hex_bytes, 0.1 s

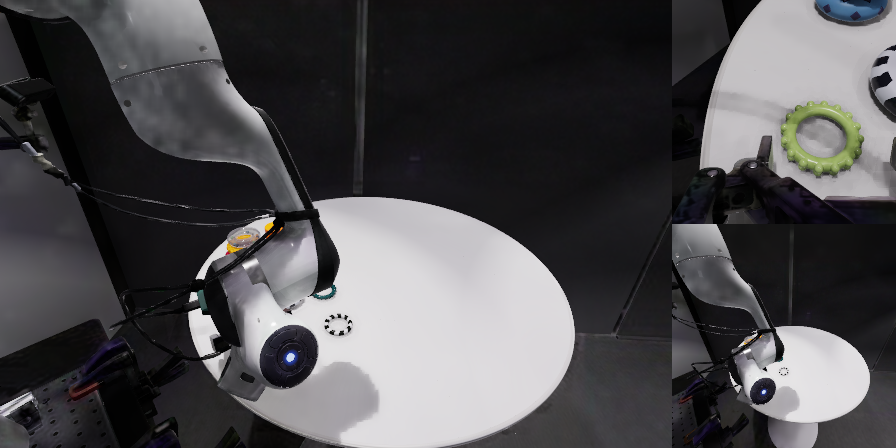R -185 512 515, -39 57 72, 88 -1 47, 84. Camera 541, -1 48 88, 100 1 0

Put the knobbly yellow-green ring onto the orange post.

8047FE8518008008000B0
